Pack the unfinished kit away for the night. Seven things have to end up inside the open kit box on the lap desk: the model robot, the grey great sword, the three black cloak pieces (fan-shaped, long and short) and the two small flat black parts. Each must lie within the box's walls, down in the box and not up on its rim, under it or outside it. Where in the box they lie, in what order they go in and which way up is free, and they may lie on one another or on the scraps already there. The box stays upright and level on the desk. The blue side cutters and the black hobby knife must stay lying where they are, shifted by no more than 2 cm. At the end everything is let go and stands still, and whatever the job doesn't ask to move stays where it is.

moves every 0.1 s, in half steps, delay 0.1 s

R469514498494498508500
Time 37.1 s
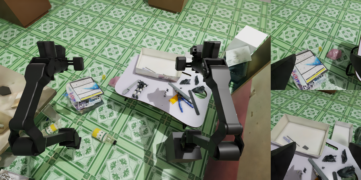C560 R573642379498560580600499503085 L419642382506564577600501491086

R441526497488498516500
R411546494478502523493
R400560494470506524493
R394566493464510519495
R397568493462512515500
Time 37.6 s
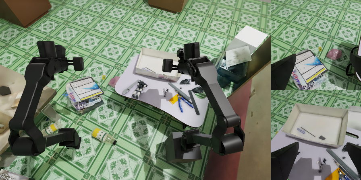C560 R552655377489575566599516499077 L419642382506564577600501491086

R398572492461518508492
R398574492462520502500
R400578494465524497493
R401576495469524493500
R401580495474522492500
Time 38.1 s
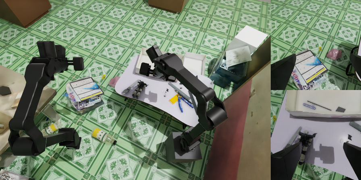C560 R527676375499591540596512476064 L419642382506564577600501491086

R402584496478522490500
R421578499486516491500
R439568504492512491500
R469538504496506496500
R489512502
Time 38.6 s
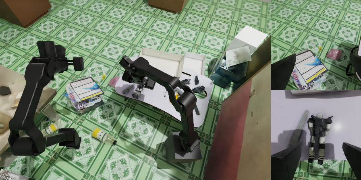C560 R511694373511595528593500463064 L419642382506564577600501491086

hold
hold
hold
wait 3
R500528503500498500500
R500558506500496500500
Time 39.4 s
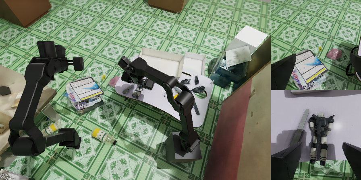C560 R511694374511595529593501463064 L419642382506564577600501491086

R503578506
R504580510500498500500
R502560509
R504542507
R501520504500500500460
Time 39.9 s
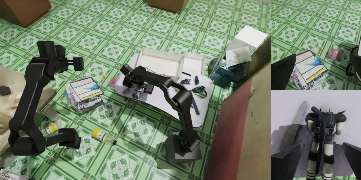C560 R511710376510595529594501465064 L419642382506564577600501491086

R501512501500500500460
R500504500500500500470
R501504499499500499489
R501504499499500499491
R500502500500500500491
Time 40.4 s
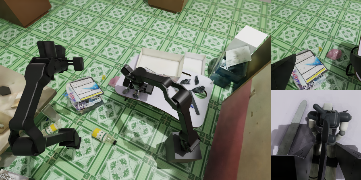C560 R511712376510595529594501465029 L419642382506564577600501491086

R501502499500500500491
hold
hold
hold
R500480500
R501458499503498500490
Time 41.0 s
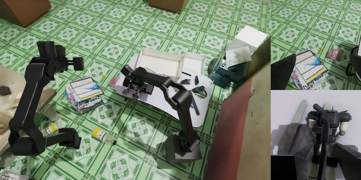C560 R511711376510595529594501465029 L419642382506564577600501491086

R509420519510496505490
R521394538512494508490
R535392565514492506490
R545402580514490504490
R553422595514490501490
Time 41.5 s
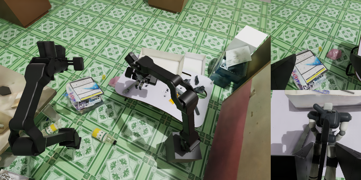C560 R517690387504593537595507471029 L419642382506564577600501491086

R557434599513490499490
R561458606511490498490
R562472611514490498490
R558506606513490496490
R554534602510490496490
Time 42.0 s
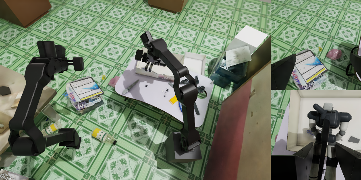C560 R532682414502589546598508480029 L419642382506564577600501491086

R540574580503492494490
R528598561499492496490
R514598533493494495490
R506582516489498497490
R500552506490500498490
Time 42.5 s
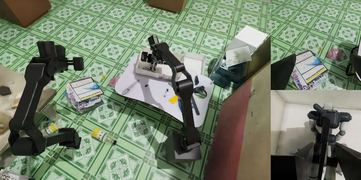C560 R538704426502590543599504486029 L419642382506564577600501491086

R500534503493500498490
R500514500497500500517
R500502503501500501517
R499500501501500501513
hold
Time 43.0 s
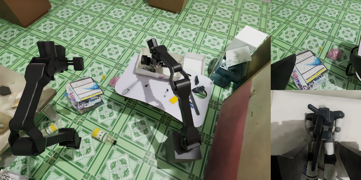C560 R538710426503592540599503486046 L419642382506564577600501491086

R501494501
R499494501
R499494501
R499494501
hold
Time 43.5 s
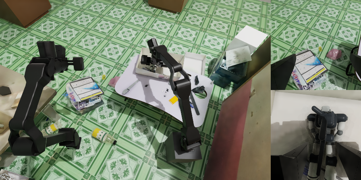C560 R538709427503592540599503486045 L419642382506564577600501491086

hold
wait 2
R499474487
R497448473499504501500
R478424449497514508500
R462418432494520514500
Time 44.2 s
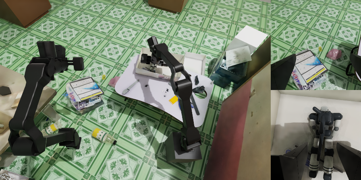C560 R537702423502592540599504484045 L419642382506564577600501491086

R442436418491526517500
R429458416488530516500
R419480417487534515493
R415490418487536515493
R412504420485536513494
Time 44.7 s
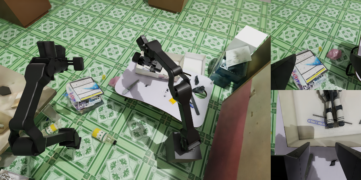C560 R520690401500596530589514456035 L419642382506564577600501491086

R411510422487534512500
R409526423487532509500
R410536425488530508500
R428546441489524502500
R448550458490518498500
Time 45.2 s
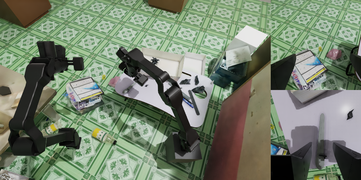C560 R499697381501598520573513432033 L419642382506564577600501491086

R477530480493508498500
R492510494
hold
hold
hold
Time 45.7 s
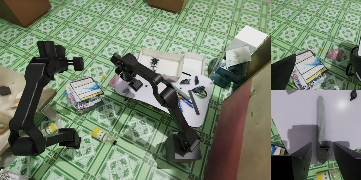C560 R497701378503599516570510429033 L419642382506564577600501491086

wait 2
R497522500
R494546500499496499500
R496558501
R497558503497496497500
R500544503
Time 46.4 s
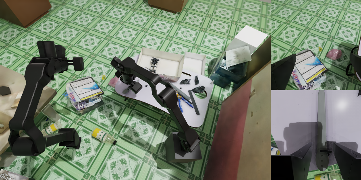C560 R496709378503599516572509431033 L419642382506564577600501491086

R503532503
R501518501
R501510501
R500506500500500500467
R501504501500500500467
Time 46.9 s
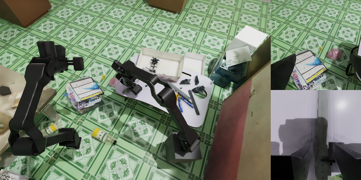C560 R496715379504599515572508431019 L419642382506564577600501491086

R500504500500500500481
R501502499500500500487
R501502499500500500487
R501502499500500500487
hold
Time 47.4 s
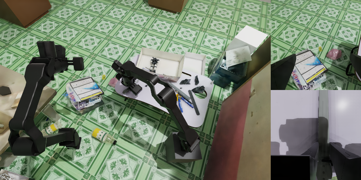C560 R496715379503599516572509431013 L419642382506564577600501491086

R501478499
R501454499503500500490
R519414509508500506490
R540390515510498508490
R565388530511498506490
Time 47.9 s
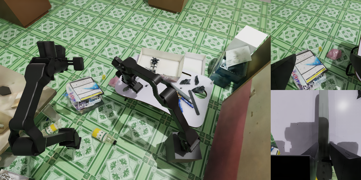C560 R500701381501598519572513432013 L419642382506564577600501491086

R582402537510500505490
R598420546508500503490
R606432552508500500490
R613448557507500499490
R613462560506500497490
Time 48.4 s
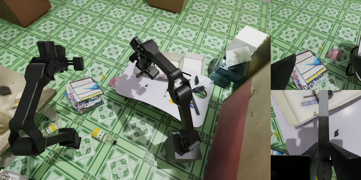C560 R524682393499597526572518433013 L419642382506564577600501491086

R613488565507500496490
R613506568507500496490
R603540569507500496490
R593562570506500497490
R566590564503500497490
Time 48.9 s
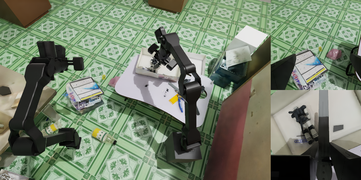C560 R550687410501595530572520434013 L419642382506564577600501491086

R548608559499500499490
R526602544496500498490
R515590532493500498490
R506562522
R502540514497500500490
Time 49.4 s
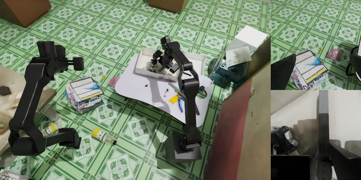C560 R557711419503597526572516433013 L419642382506564577600501491086

R498518507499500501517
R500506506500500500517
R500500503500500500516
hold
hold
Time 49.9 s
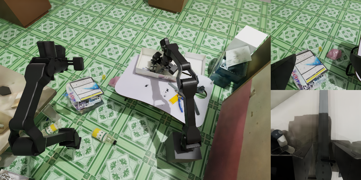C560 R557714420502597525572516433029 L419642382506564577600501491086

hold
hold
R498470491503500500500
R497442484506500500500
R479416462501502499500
R463408441497502497500
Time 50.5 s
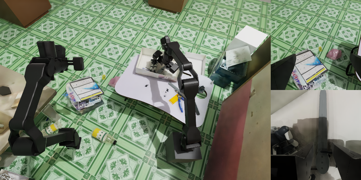C560 R556704417502596528572517433029 L419642382506564577600501491086

R440422425493504495500
R426442416490506495500
R415472412492504494500
R413488409492504494500
R411518413493504495500
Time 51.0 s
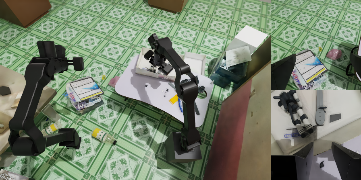C560 R538691396508598521571509430029 L419642382506564577600501491086

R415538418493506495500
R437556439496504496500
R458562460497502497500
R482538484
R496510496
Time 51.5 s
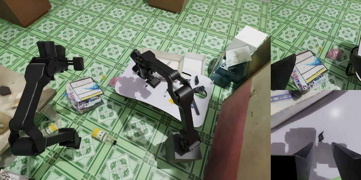C560 R524702382512598517570504428029 L419642382506564577600501491086

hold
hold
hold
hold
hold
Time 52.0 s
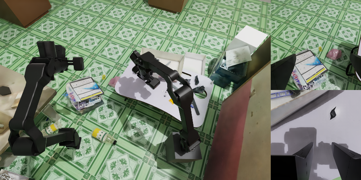C560 R524702382512598517569504428029 L419642382506564577600501491086

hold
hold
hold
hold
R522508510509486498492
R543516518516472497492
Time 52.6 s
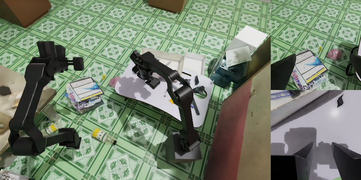C560 R525702382512598518570505429026 L419642382506564577600501491086

R561526526527450491489
R565528530537438488495
R568528530542436478493
R568526530544440471500
R557526527535454471500
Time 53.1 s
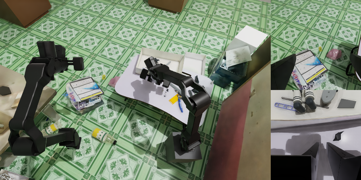C560 R540707392505585552596510475005 L419642382506564577600501491086

R546528524525466474500
R525528518515484487500
R509532513506494495500
R498522507
R499508501
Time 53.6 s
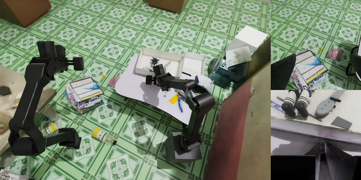C560 R545712396505577563600501492007 L419642382506564577600501491086

R498502483
R496502469
R495504456
R495504450
R496504447
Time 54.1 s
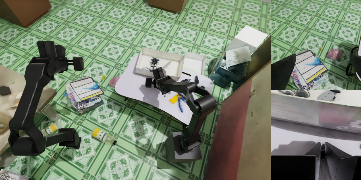C560 R544712388505577563600500492007 L419642382506564577600501491086

R494506446
R494506446
R496504447
R494504449
R494506449
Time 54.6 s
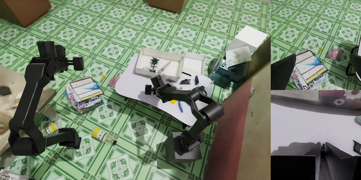C560 R543712376505577564600500492007 L419642382506564577600501491086

R497486476490500501500
R500468497483500502500
R502450496459500505513
R500446482439498507513
R498448474440498508513
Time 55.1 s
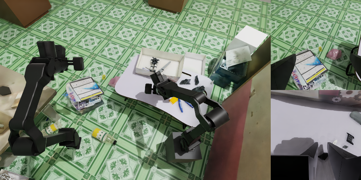C560 R542705371503591541600501491022 L419642382506564577600501491086

R497458473452498506506
R497478484473498503505
R499492496490500501500
hold
hold
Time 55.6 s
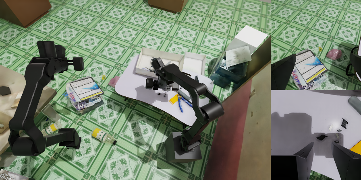C560 R542700368501598521600501491028 L419642382506564577600501491086

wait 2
R500512500499522501500
R501522499496544504500
R501528499497570506500
R503528500497582506500
R503526500497580503500
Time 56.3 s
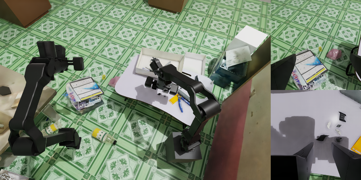C560 R544705367507598518587503451028 L419642382506564577600501491086

R501522501500574503500
R503520500501564501500
R501520499501558501500
R501520499501550499500
R500520500501544499500
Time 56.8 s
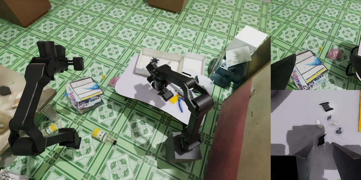C560 R546710365515598512549503413028 L419642382506564577600501491086

R501524501501526499500
R503528500500512500500
R503524500
R501514501
R500506500500500500472
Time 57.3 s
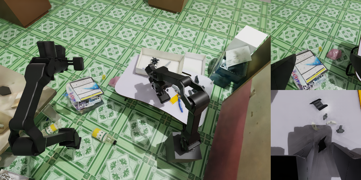C560 R547716365518598510538503407028 L419642382506564577600501491086

R500504500500500500472
R501502499500500500486
R503500500501500499490
R501500499500500500491
R500500497500500500491
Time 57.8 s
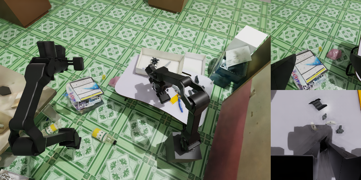C560 R547716365518598510538503407010 L419642382506564577600501491086

hold
R501478499500498500491
R501454499500496500491
R510422520499482501491
R522404539496468501491
R537408561493456501491
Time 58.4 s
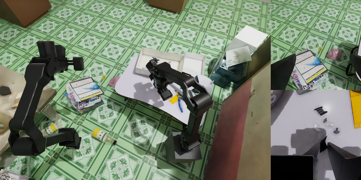C560 R549702369516598511548502412010 L419642382506564577600501491086

R543424572489450499491
R547446584489446499491
R548460586489446499491
R549490590490446501491
R548512592490446501491
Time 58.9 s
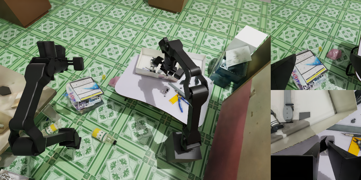C560 R559690391510599508581496442010 L419642382506564577600501491086

R540554577491448502491
R530584560494450503491
R514592533491462502491
R506584516490474501491
R501558504490488501491
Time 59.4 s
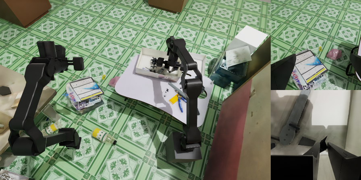C560 R564709404505600503597496475010 L419642382506564577600501491086

R500544500492494500491
R500520500497498500517
R500510497499500501517
R499504499499500501516
hold
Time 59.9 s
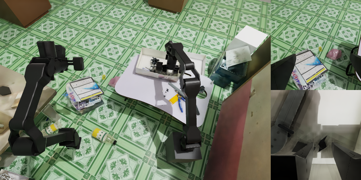C560 R564715405505600500597495478028 L419642382506564577600501491086

hold
hold
hold
R500470500506500500500
R500442500508500500500
R497408479511500501500
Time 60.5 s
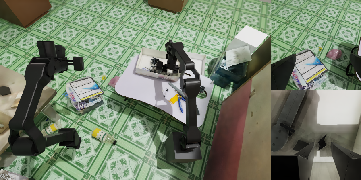C560 R564710405505600503597496478026 L419642382506564577600501491086

R492390459513502499500
R484412426516502499500
R481440401517502501500
R477496388514502501500
R476530390513502502500
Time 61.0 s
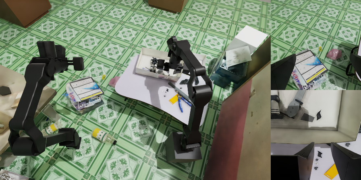C560 R560691386504599515597499477026 L419642382506564577600501491086

R484558417508502500500
R490566447506500500500
R495540480
R498512491
R501496501
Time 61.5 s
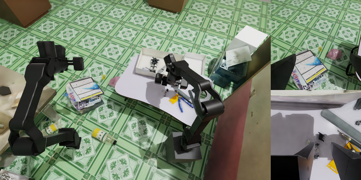C560 R557702374504598520597501477026 L419642382506564577600501491086

hold
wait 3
R501534504500498500500
R502570509501496501500
R504574507
R503556506
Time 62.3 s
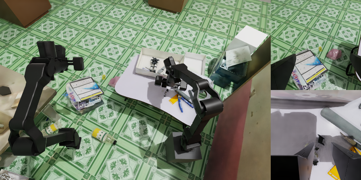C560 R558711375503598521598501478026 L419642382506564577600501491086

R500530506
R500518500
R500506500500498500474
R500504500500498500474
R499502501500500500488
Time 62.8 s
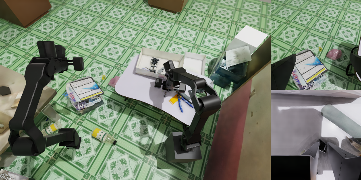C560 R558715376503598521598501479011 L419642382506564577600501491086

R499502499497500500490
R500502500497500500490
R500502500500500500490
hold
hold
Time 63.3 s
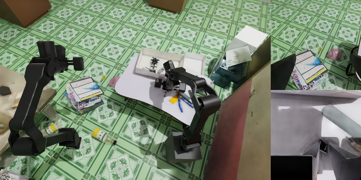C560 R558715376503598521598501479011 L419642382506564577600501491086

hold
hold
R500476497
R500448497
R502404514497500500490
R506376527494500500490
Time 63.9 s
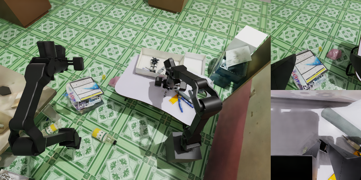C560 R558707376504598520598501479011 L419642382506564577600501491086

R511394569493500498490
R515430603490500498490
R517500617490500498490
R517548611490500498490
R512588578493500498490
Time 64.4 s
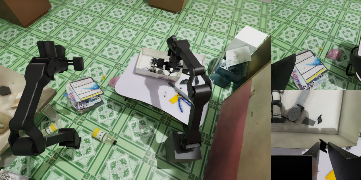C560 R562697400505599513598498478011 L419642382506564577600501491086

R506596548494500500490
R500574521
R501550507
R500522500500500500517
R500508500500500500517
